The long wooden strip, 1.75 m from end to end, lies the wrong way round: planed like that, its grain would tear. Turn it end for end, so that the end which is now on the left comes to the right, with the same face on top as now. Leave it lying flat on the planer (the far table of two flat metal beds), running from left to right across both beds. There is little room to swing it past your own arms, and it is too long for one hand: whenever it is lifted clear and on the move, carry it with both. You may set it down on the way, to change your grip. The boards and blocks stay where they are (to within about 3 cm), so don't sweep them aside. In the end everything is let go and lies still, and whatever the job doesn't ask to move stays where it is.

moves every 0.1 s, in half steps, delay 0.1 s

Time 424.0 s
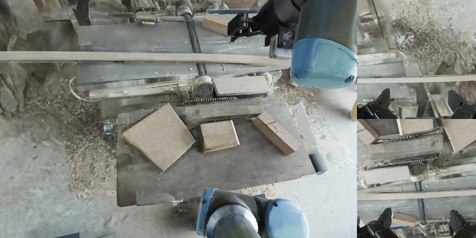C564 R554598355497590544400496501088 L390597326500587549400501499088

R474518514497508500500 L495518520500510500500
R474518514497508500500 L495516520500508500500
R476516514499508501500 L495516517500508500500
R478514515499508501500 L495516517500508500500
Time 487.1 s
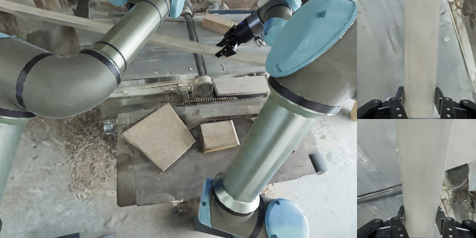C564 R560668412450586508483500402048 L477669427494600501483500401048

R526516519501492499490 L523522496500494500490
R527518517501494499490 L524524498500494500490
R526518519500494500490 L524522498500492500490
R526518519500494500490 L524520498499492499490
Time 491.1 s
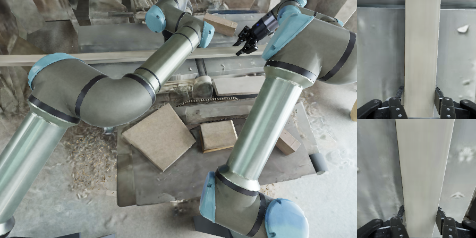C564 R591692438450586492515500401048 L508693425493600499515500401048

R504510504 L507512498499498499490
R504508504 L507510498
R503508503 L507510498
R503508503 L504510498
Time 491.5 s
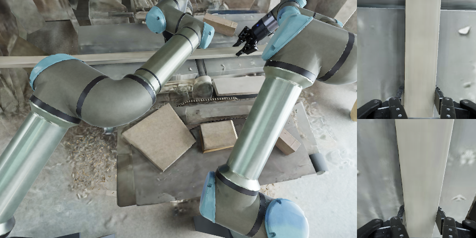C564 R591693438450586492515500401048 L508694425494600498516499401048

R503508503500498500490 L504510498
R503510503 L504510498
R504508501 L504512498
R503508500 L504510498
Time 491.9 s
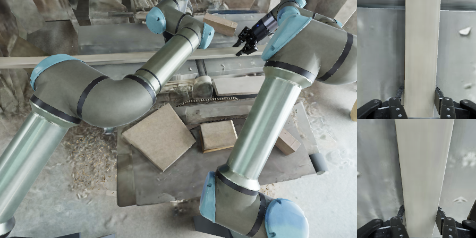C564 R592694439450586492515499401048 L508695425494600498516499401048

R503506500 L504510498
R501508501 L504510498
R501510501 L504510498
R503510500 L504510498
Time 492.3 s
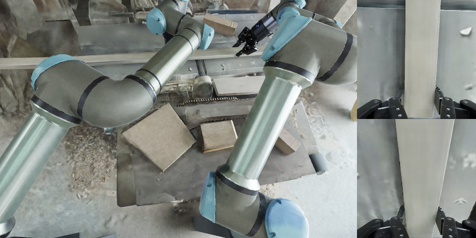C564 R592695439450586492516500401048 L509695425494600498516499401048

R503506500 L504508498
R501504501 L504508498
R501504501 L504506498
R501504501 L504506498
L503506497
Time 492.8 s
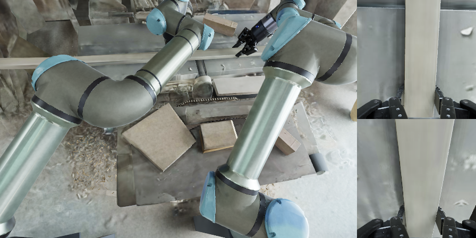C564 R592695439450586492516500401048 L509696425494600498516499401048

L501504499
L501504499
L501504499
L500504497
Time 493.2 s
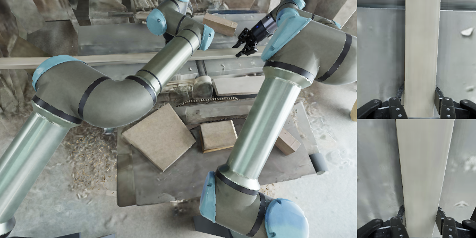C564 R592696439450586492516500401048 L509696425494600499516500401048

L500504497
L500504497
L500504497
L500504497
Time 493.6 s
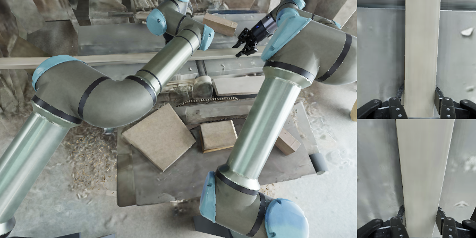C564 R592696439450586492516500401048 L509696425494600499516500401048

L500504497
L500504497
R500500500500500500539 L500504497500500500540
R500498500500500500539 L500504497500500500540
R500498500500500500539 L500502497500500500540
R500498500501500499532 L501498499500500500534
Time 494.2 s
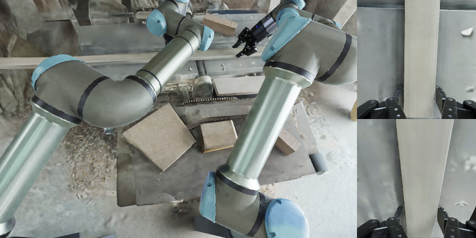C564 R592695439450586492516499401068 L509696425494600499516500401066

R500488500501500499519 L500486500500500500522
R500476500500500500507 L500474500500500500510
R500464500 L500464500
R501462501 L499462501
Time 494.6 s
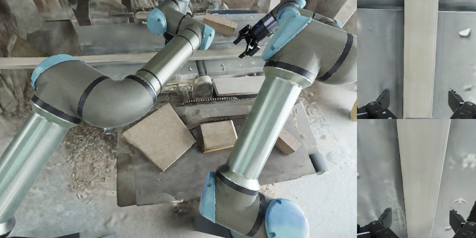C564 R592693439450586492516499401087 L509693425494600499516500401088

R501462501 L499462501
R501464501 L499462501
R501464501 L499460501
R500464500 L500462500
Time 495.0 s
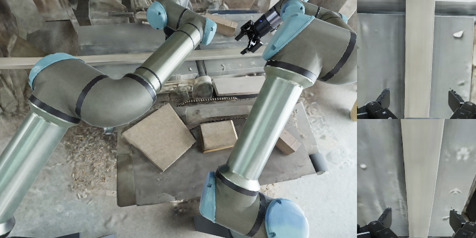C564 R592686439450586492516499401087 L509687425494600499516500401088

R501464501 L500462500
R500462500 L499462501
R501462501 L500460503
R500462500 L500462503
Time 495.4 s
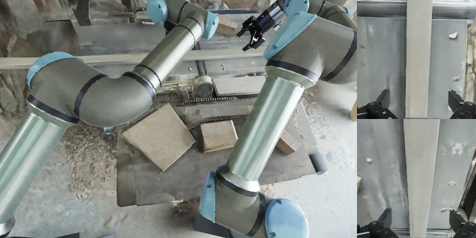C564 R592680439450586492516499401087 L509681425494600499516500401088

R501472501 L499470501
R501482501 L499486499
R501494501 L499494499
R501496501 L499494501
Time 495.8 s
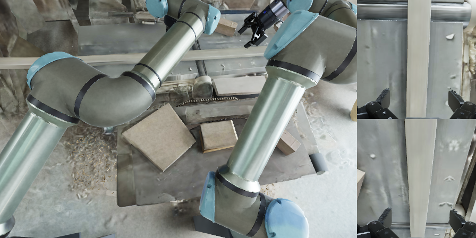C564 R592677439450586492516499401087 L509678425494600499516500401088

hold
hold
hold
hold
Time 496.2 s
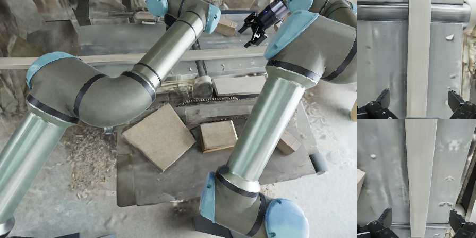C564 R592677439450586492516499401087 L509677425494600499516500401088

hold
hold
hold
hold
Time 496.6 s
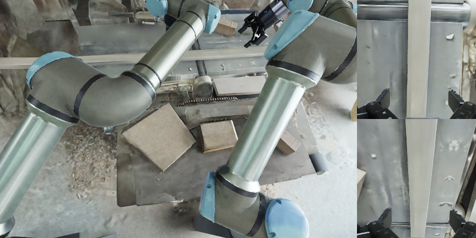C564 R592677439450586492516500401087 L509677425494600499516500401088

hold
hold
hold
hold
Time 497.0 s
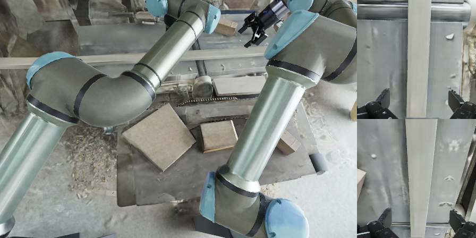C564 R592677439450586492516500401087 L509678425494600499516500401088

hold
hold
hold
hold
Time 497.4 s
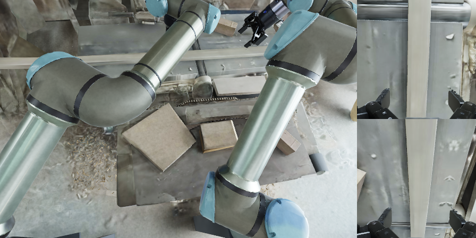C564 R592677439450586492516500401087 L509677425494600499516500401088

done
